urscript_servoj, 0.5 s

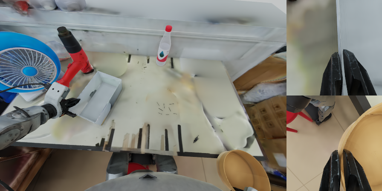R joints 73 -28 -37 -13 -4 -27 57, -36 -301 56, 31 20 -93, 76 -63 12, 4. L joints -16 96 -43 -6 -76 7 -9, 295 278 74, 68 -23 -70, -39 -92 -8, 3. Camera 101 12 473, 47 -5 -88, -3 -100 4
servoj([1.2795, -0.4803, -0.6404, -0.2317, -0.0713, -0.4663, 0.9925]) # right
rq_move(242) # right
servoj([-0.2830, 1.6836, -0.7582, -0.1068, -1.3289, 0.1149, -0.1634]) # left
rq_move(244) # left

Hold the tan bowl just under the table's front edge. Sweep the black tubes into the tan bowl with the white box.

servoj([1.3060, -0.4661, -0.6567, -0.0237, -0.1318, -0.7904, 0.9758]) # right
rq_move(250) # right
servoj([-0.3232, 1.6669, -0.7435, -0.2835, -1.3731, 0.2129, 0.0304]) # left
rq_move(255) # left
